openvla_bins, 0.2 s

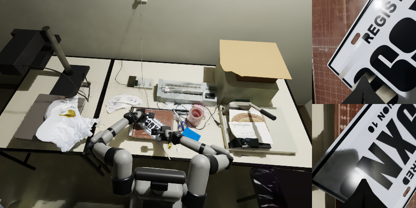R 39 224 1320, -36 24 90, 6 -96 27, 0. L -82 109 1397, 36 27 89, -8 96 -26, 0. Camera 1286, 1 -56 -83

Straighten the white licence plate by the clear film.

137 117 136 128 128 128 0 118 139 120 128 128 128 0
